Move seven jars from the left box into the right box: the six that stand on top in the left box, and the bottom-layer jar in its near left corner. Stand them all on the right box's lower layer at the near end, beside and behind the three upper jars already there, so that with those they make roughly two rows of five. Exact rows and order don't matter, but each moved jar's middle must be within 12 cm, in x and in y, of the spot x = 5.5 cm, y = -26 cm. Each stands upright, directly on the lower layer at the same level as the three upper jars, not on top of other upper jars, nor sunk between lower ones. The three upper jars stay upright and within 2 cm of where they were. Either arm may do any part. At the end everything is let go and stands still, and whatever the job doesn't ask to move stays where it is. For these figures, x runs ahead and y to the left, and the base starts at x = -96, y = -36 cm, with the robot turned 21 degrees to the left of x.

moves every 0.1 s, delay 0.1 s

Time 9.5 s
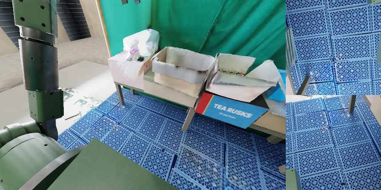C541 R588529303440555558569500572086e669514191 L492496370513599496438505422058e448482326 E529540

B516488500
B516488500
B516488500
B515488500
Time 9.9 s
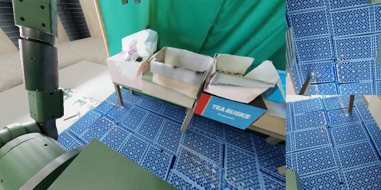C541 R589528300440555557569500573086e670513188 L492495366513599496438505422058e448481323 E529540

B515488500
B515488500
B516488500
B516488500
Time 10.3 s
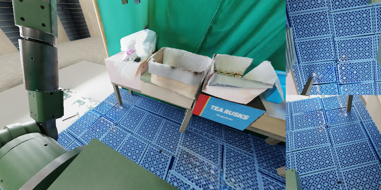C540 R586525302439555557569500573086e668510191 L490492368513599496438505421058e446478325 E529540

B516488500
B516488500
B516488500
B516488500
